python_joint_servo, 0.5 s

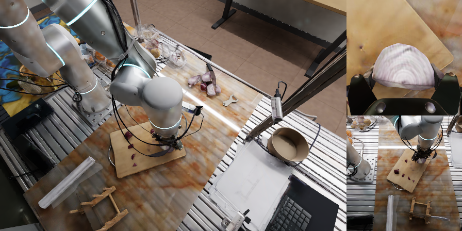R joints 7 -23 13 129 -10 61 -79, 485 71 47, 1 1 -100, 96 29 1, 81. Camera 658 -83 790, -31 34 -89, 75 67 0
arm.servo_j([0.123, -0.402, 0.225, 2.246, -0.176, 1.060, -1.383])
arm.gripper.move(0.081)

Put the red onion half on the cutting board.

arm.servo_j([0.112, -0.398, 0.212, 2.256, -0.177, 1.061, -1.378])
arm.gripper.move(0.050)
